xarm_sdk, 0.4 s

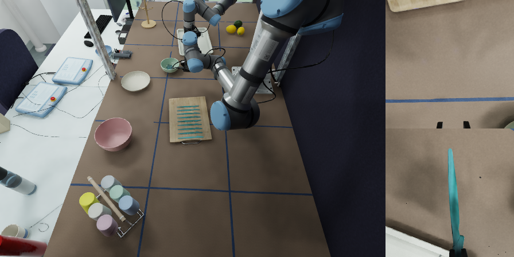R 442 -228 94, 0 -1 -100, 87 50 0, 10. L 415 51 128, -1 -37 -93, 100 -4 0, 27. Camera 375 1115 994, 2 -57 -82, -100 -3 0
right.set_servo_cartesian([441.9, -228.4, 94.0, -179.7, 0.2, 119.7])
right.set_gripper_position(97)
left.set_servo_cartesian([414.9, 50.5, 127.7, -180.0, 21.5, 87.9])
left.set_gripper_position(261)

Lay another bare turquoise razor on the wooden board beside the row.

right.set_servo_cartesian([414.2, -70.1, 93.7, -179.8, 0.2, 90.3])
right.set_gripper_position(0)
left.set_servo_cartesian([411.2, 37.6, 128.8, -180.0, 22.1, 91.5])
